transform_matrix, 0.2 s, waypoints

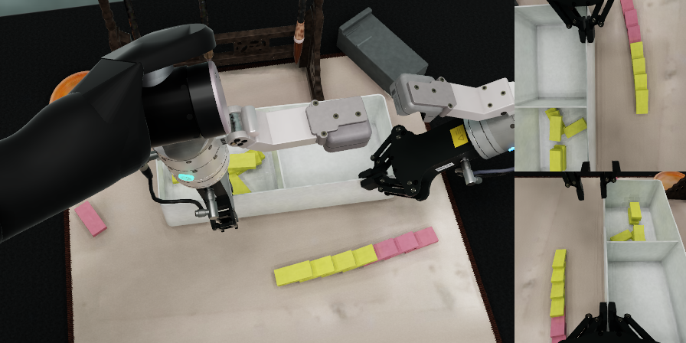R 490 -141 69, 0 76 -64, 100 0 0, 2. L 467 30 106, 9 -14 -99, -99 -5 -9, 28. Camera 161 35 804, 44 -6 -90, -13 -99 0
right matrix: -0.004 1.000 -0.001 0.490 0.644 0.003 0.765 -0.141 0.765 0.003 -0.644 0.069; gripper: 0.002
left matrix: 0.040 -0.995 0.094 0.467 -0.988 -0.053 -0.142 0.030 0.146 -0.087 -0.985 0.106; gripper: 0.028

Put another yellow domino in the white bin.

right matrix: -0.004 1.000 -0.002 0.490 0.645 0.004 0.764 -0.141 0.764 0.002 -0.645 0.069; gripper: 0.000
left matrix: 0.046 -0.997 0.058 0.435 -0.981 -0.056 -0.183 0.011 0.186 -0.048 -0.981 0.100
